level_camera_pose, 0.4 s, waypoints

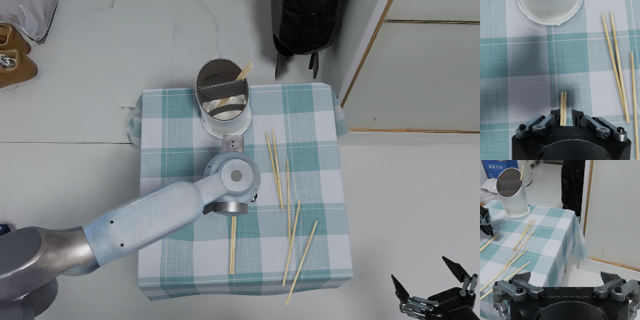R 331 957 142, -27 59 76, 94 1 33, 103. L -9 1094 316, 2 98 18, 100 -1 -4, 18. Camera 1129, 0 94 35, 100 0 0
R583739286473559576594501533103 L498774329502598518600499496018

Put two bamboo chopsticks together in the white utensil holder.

L497774330500598517600501496020
